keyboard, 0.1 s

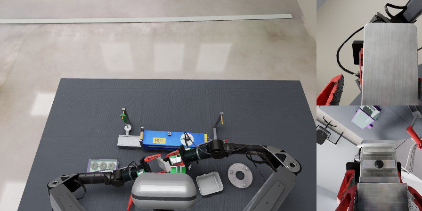R 33 996 245, -86 50 -8, 36 49 -79, 44. L -13 988 229, 91 -37 20, 37 49 -79, 67. Camera 1261, -2 88 48, 100 2 0

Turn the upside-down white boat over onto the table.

R> x9 L> r1
